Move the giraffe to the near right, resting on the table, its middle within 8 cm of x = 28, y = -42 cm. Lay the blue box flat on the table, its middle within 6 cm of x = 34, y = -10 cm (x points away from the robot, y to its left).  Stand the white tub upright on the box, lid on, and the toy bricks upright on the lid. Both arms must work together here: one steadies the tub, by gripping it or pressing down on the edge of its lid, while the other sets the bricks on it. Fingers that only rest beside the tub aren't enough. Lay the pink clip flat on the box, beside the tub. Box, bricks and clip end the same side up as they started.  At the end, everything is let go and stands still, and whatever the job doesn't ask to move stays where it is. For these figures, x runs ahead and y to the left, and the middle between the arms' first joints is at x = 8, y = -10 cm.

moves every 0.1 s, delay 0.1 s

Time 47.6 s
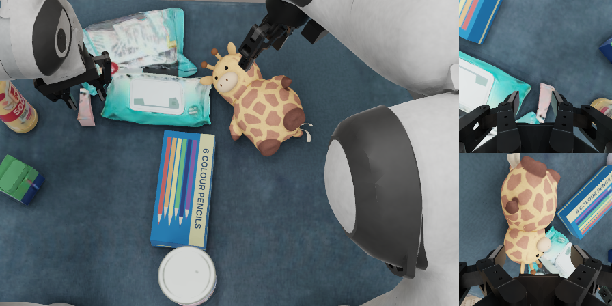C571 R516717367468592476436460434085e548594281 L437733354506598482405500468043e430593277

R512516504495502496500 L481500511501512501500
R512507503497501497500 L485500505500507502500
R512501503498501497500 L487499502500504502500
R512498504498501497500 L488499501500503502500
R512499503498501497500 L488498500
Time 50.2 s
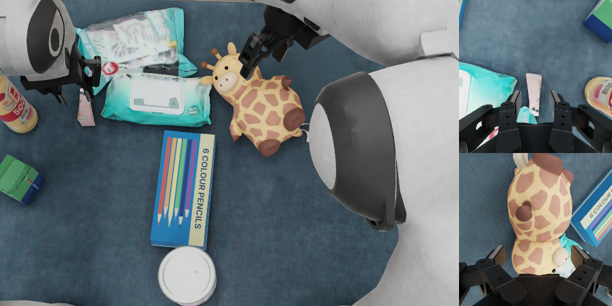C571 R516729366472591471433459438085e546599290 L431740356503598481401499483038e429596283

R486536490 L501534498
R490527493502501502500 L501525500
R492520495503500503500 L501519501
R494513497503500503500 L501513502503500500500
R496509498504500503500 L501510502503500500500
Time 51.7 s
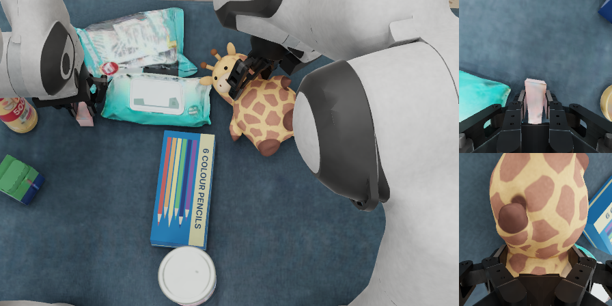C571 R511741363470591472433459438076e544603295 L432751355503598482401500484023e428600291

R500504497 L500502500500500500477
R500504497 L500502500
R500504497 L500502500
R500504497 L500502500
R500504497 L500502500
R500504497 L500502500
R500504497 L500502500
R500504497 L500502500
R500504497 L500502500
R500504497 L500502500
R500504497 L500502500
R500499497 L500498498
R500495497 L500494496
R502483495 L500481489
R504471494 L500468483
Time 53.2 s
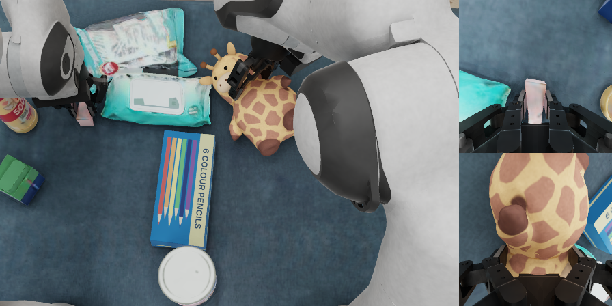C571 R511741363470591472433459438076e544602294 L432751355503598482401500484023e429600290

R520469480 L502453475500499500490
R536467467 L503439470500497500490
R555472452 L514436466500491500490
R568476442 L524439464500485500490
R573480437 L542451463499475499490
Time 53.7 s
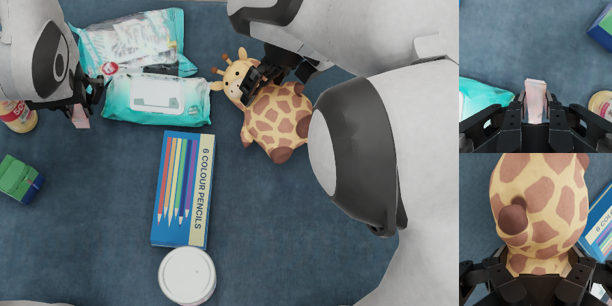C571 R519736356470592473433460438076e547598287 L433741350503599483402500481023e429594280

R573482435 L557462464499468499490
R570483436 L569473465498462499490
R568483438 L576480467498458500490
R567484439 L579484470498455500490
R567484440 L578486473500454500490
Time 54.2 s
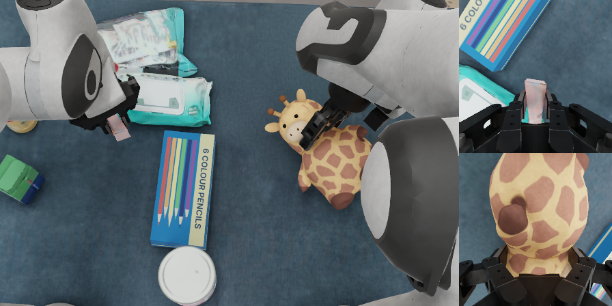C571 R545735334470591471433458439076e555590273 L456732340510598485417500444023e434589265

R562487444 L573488476500455500490
R558489448 L568490477500457500490
R546494458 L554495481500464500490
R536499467 L542499485500470500490
R522505480 L525506491500479500490
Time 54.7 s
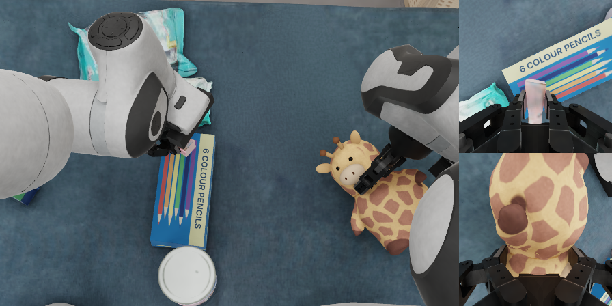C571 R567734315469591472433458439076e560587261 L483732332515599492453500412023e439589262

R513511488 L513513495499486499490
R508512494 L506516498499491499490
R506513497 L503516499499494499490
R505509499 L503510499499495499490
R504505501 L504503499499496499490
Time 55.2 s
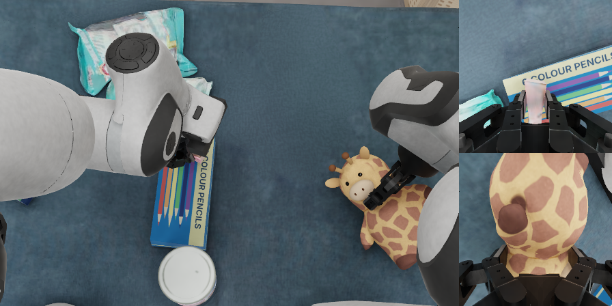C571 R571739311471592473433460437076e561587261 L487737330516599494464501407023e441590266

R503501502 L504498499499496499490
R503499503 L504495500499496499490
R502498504 L505494500499497499490
R502497504 L505494500499497499490
R502497504 L504494500
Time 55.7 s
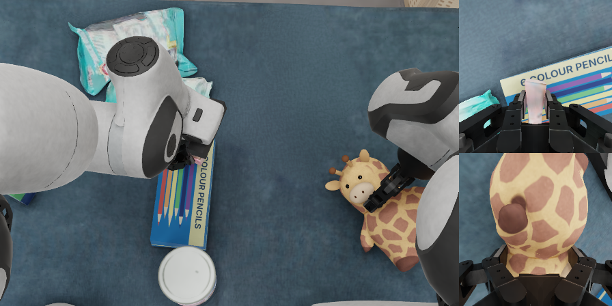C571 R571740310471592473433460437076e561588263 L486739330516599494465500406023e441590268

R502498503 L504495499
R502498502 L502495499
L501496498
L500497498
L499497497
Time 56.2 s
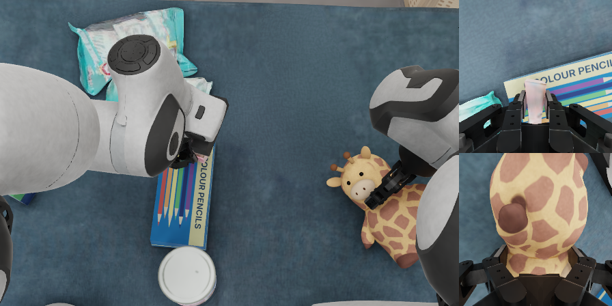C571 R571740312471592473433461437075e561588263 L488738331517598494467500406023e441590267

L499498498
L499499499
hold
hold
hold
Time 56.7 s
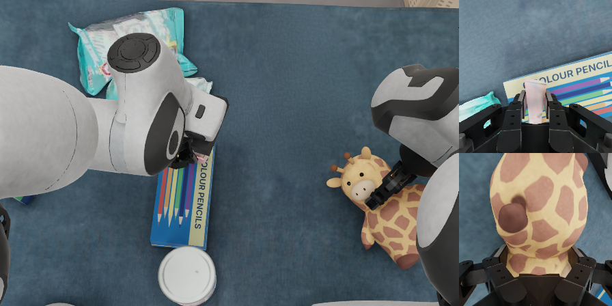C571 R571740311470591473433459438075e562588263 L488737330517598494467500406023e441590266

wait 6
R500502500 L498503499
R500503500 L498505499
R499505500 L498507499
R499506500 L498508500
R499506501500500500514 L499507501501500500527
R500505501500500499510 L500506502501500500527
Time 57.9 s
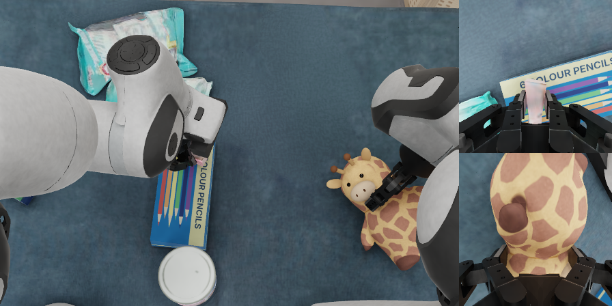C571 R571740311470591472433459438075e562588264 L487738329516598493467499406023e441590266

R500504501500500499510 L500506503501500500526
R500504501501500499506 L501505504501500500518
R501498503 L500500504501500500510
R502494505 L499495504
R507480509 L494482506
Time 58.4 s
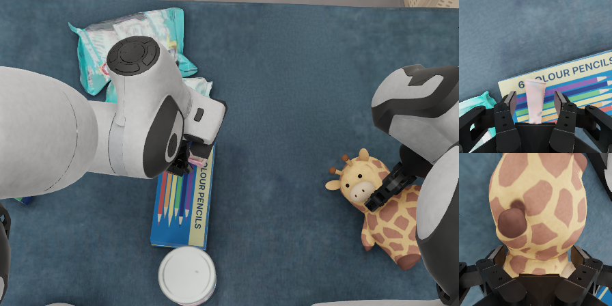C571 R572740311470591472433459438085e562588264 L487738329516598493467499406050e441590266

R510467511 L488470507
R513453513501499500500 L465467512500501498512
R513444513501498500500 L443468516499503496512
R503447508501494502500 L423475516499505495521
R492454502501489504500 L412482513498506494512
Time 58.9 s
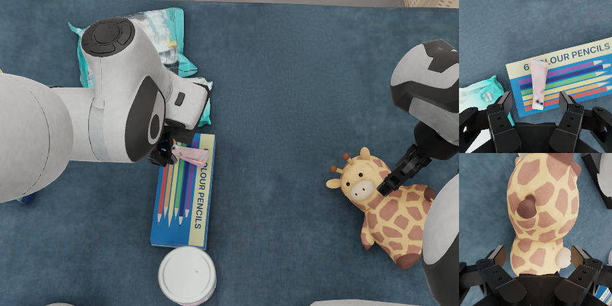C571 R575729316468590471437457435085e562587259 L478731334518598493467499406062e438588261

R474469493501480509500 L411487499498507493514
R460482487501471512500 L414489489497508493506
R446493483502465515500 L418489475498508492500
R437500482502462517500 L419488467498508493500
R432503480502461519500 L419487460498509493500
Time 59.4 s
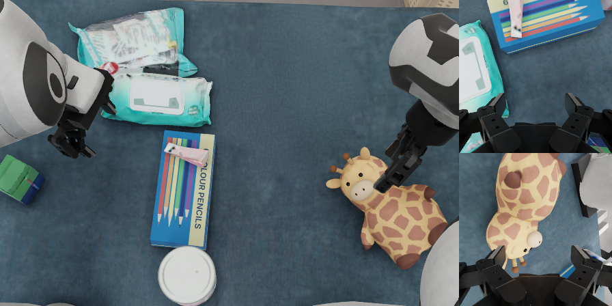C571 R565719315465586463465451420085e560586252 L444729334525596488463498407077e430587256

R432505478502460520500 L419486458499509493500
R434507477502460520500 L426486460499508494500
R436508477502460520500 L432487463499507494500
R437509477502459520500 L451489472500507496500
R437509477501459520500 L466491480500506497500
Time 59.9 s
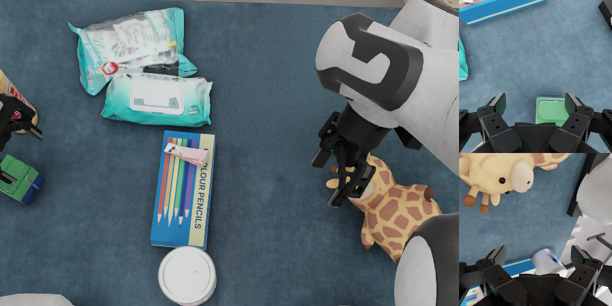C571 R540720308466578448523453415085e556586256 L414726321532593484458499409077e425587249

R437508479501459519500 L483492489500506498500
R438507481501459519500 L493493495500505498500
R438507483501460520500 L497493497500504499500
R438507483501460520500 L497494498500504499500
R438508483501460520500 L497494498500504499500
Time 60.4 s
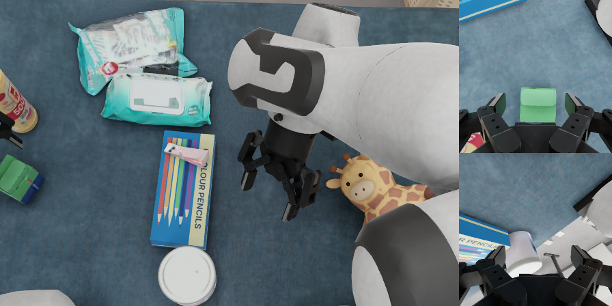C571 R516722301478573435573469440085e549588263 L408725318533593484456500410077e424587248

R438508483501459520500 L497494498500504499500
R438508483501460519500 L497495498
R438509483500460519500 L497496498
R452517487500469515500 L498497498
R465526491499478511500 L499499499
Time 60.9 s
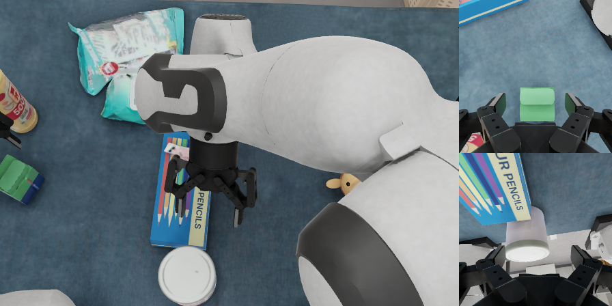C571 R493724294495571430599493485085e540591270 L408724318533593482453500412077e424587247

R482528497499488506500
R492529501500494503500
R497522503
R498514503
R498508503
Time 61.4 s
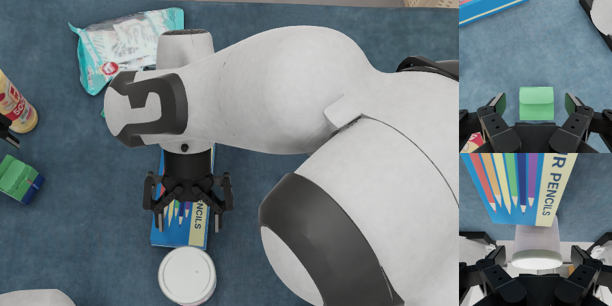C571 R487731292500569428600501500085e534595277 L408724318533593482453500412077e424587247

R498504503
R499503503503500499500
R500503501
R500503500
R501502499
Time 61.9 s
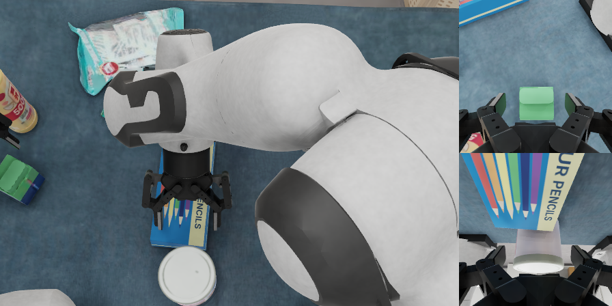C571 R486733293499570429600501500085e533595278 L408724318533593482453500412077e424587247

R501501498
R502501498
R503501498
R503501499
R503501499
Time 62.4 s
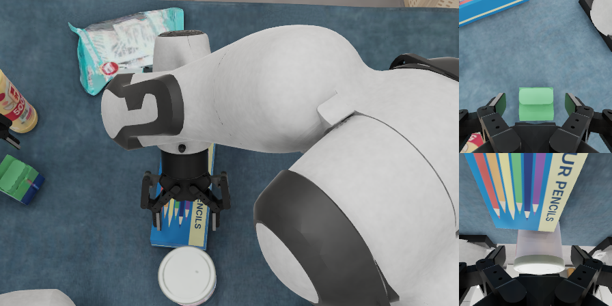C571 R486733293500570429600501500085e533595278 L408724317534593482453500412077e424587247

R502500499
hold
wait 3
R500502498 L500505500
R500504495 L499509500
R501509490 L499521501
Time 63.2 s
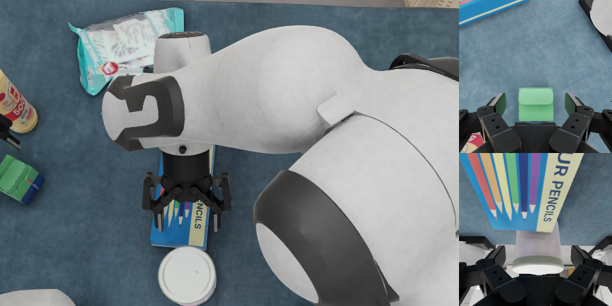C571 R486733293500571429600500500085e533595278 L408724317534592482453500412077e424587247

R500513485 L497532502500499501500
R499516481 L497540503
R497518479 L498543504
R496517479 L498539505
R495516481 L497533505
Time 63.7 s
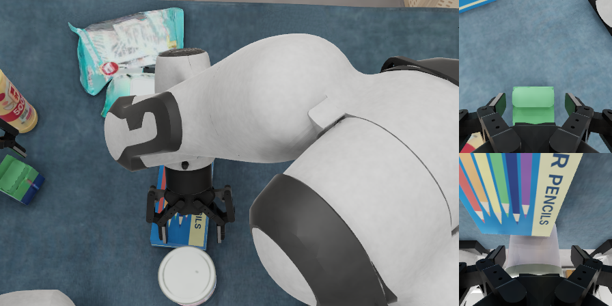C571 R488738288502572430600498501085e532596278 L407734316533593482454499411077e422587255

R495512483498501502500 L497525506
R494509486498501503500 L496519507
R494505488498501503500 L496513509
R493503490499501503500 L497509509
R493502493499501503500 L497506509
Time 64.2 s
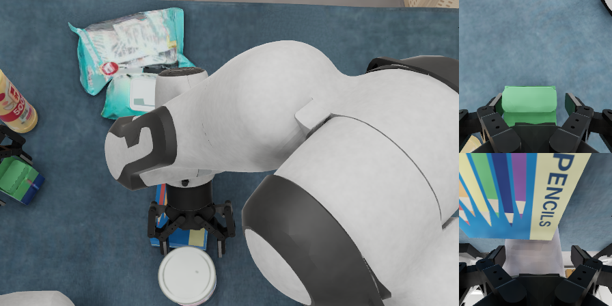C571 R488742283503571430600497501085e531596279 L407741316533592481454498411077e421589264

R494501494499501503500 L498504509
R494501495499501503500 L498504508
R495500496499501503500 L498503508
R495500496498501503500 L498504508
R494500496498501503500 L498503506
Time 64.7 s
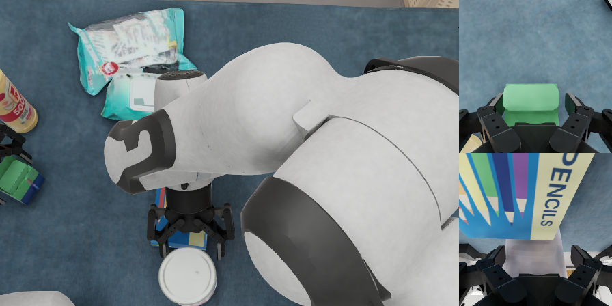C571 R488742282503571430600497501085e530596279 L407742317533593482454499411077e420589266

R495500497499501503500 L499503504
R497500499 L499502502
hold
hold
hold
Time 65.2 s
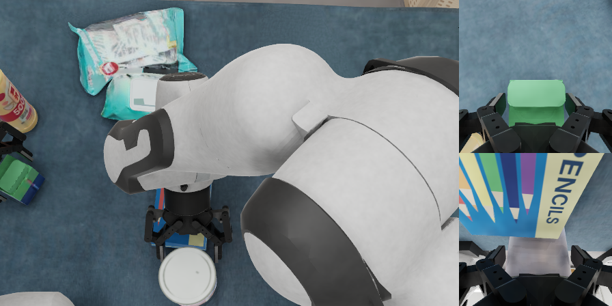C571 R487742281500571429600500500085e530596279 L407743318533593482454499411077e420590268

hold
hold
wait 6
R500500498 L501499499500500500460
R500500496 L500499499500500500460
R500500493 L500499499500500500460
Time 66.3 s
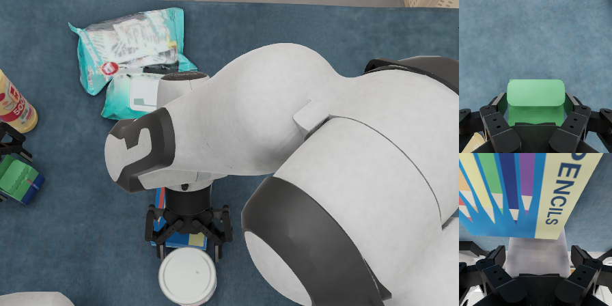C571 R487742281500571429600500500085e530596279 L406743318533593482454499411068e420590268

R499500492 L500499499500500500460
R499500492 L501500499500500500460
R499499493 L501500499500500500460
R499499495 L501500499500500500460
R500498496
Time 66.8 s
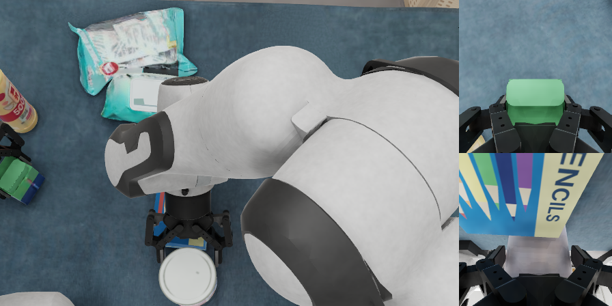C571 R487743279500570429600500500085e530596278 L406743318533593482454499411058e420590268

R500498497
R500498497
R500498497
R500498497
R500498497500499500460
R500498497500499500460
R500498498500499500460
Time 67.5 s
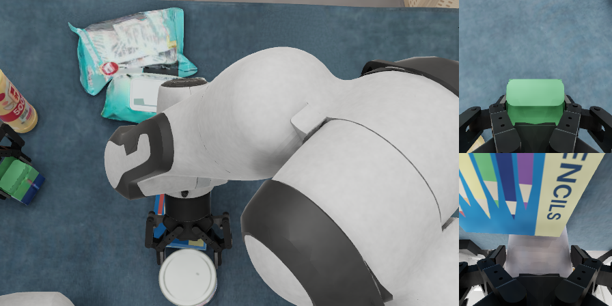C571 R487743279500570429600500500083e530596278 L406743318533593482454499411058e420590267

R500499498500500500460
R499499500501500500460
R499499500501500500460
hold
hold
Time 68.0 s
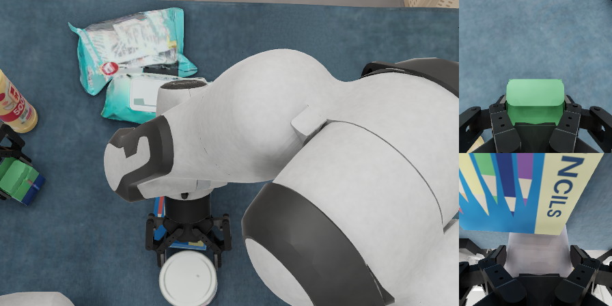C571 R487743278500570429600500500082e530596278 L406743318533593482454499411058e420590267

hold
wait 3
R501494500
R501489500
R501474500
R501460500
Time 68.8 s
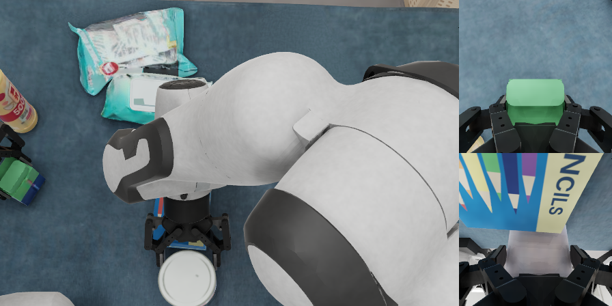C571 R486742278500571430600501501082e531595276 L406743318533593482454499411058e420590267

R501446500498502499490 L500494501
R502438502499504499490 L500490500
R504443509499512498490 L500475500
R506450515499518498490 L500462498
R508466525499528498490 L503447496
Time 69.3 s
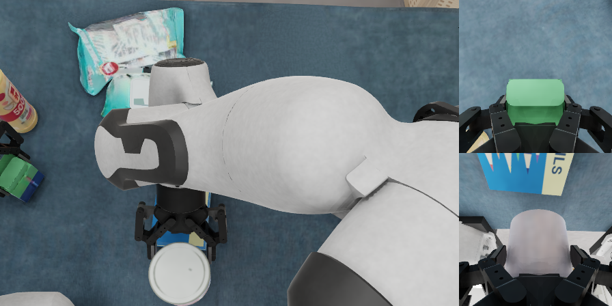C571 R484725280496572430600502496082e538589265 L406740319533593483453501412058e421589264

R509480531498536499490 L505437494
R509491537497542499490 L516435492498500500490
R508498541497545498490 L526438489498501500490
R507502543497547498490 L544446486498503501490
R506503543498547498490 L559455483498504501490
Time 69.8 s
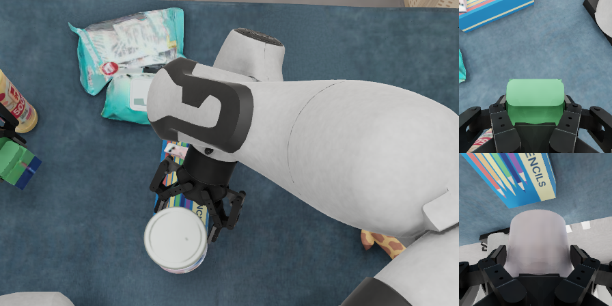C571 R486719292464571439587503451082e546587257 L413720320534593483451502413058e425587244

R505503542498546498490 L573462481497506502490
R505503540498544498490 L581465481497506502490
R505505534498537498490 L585467481498506501490
R505508528498531498490 L584467482498506501490
R504513518497521499490 L583467482498506501490
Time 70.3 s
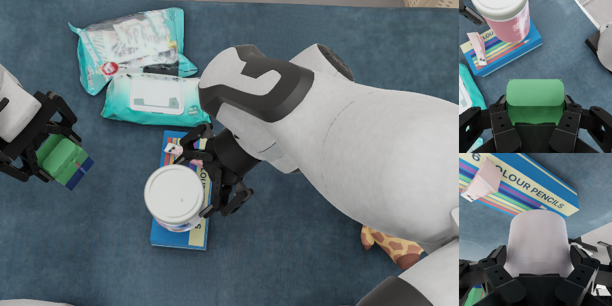C571 R486721307437571467548502413082e549586255 L441707316532593480442502419058e429590224

R503518512497513499490 L582467483498506501490
R502520507497507499490 L579468484497506501490
R500522506498503499490 L576469487497506501490
R499518505 L563477490496504501490
R495511508 L556486489495504501490
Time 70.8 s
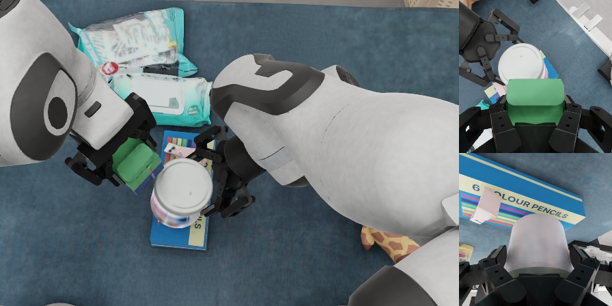C571 R489726309434571476535500406081e548587257 L471697311529593479434504425058e427592216

R494507509 L535500493495502501490
R494505509 L520511497495500501490
R494504509 L509517502495499501490
R494504508 L505519504496498501490
R495504507 L504515504496498501490
